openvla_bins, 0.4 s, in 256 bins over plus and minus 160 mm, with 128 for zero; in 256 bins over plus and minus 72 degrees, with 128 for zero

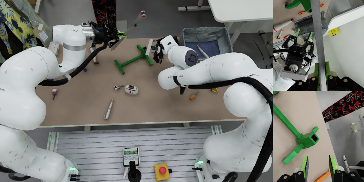R 103 -242 1196, -41 -30 86, 23 -95 -21, 44. L -73 -291 1086, 87 -10 48, -20 -97 15, 13. Camera 1093, -1 -45 -89

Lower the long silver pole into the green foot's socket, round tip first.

128 128 128 128 128 128 129 186 93 115 120 150 101 0
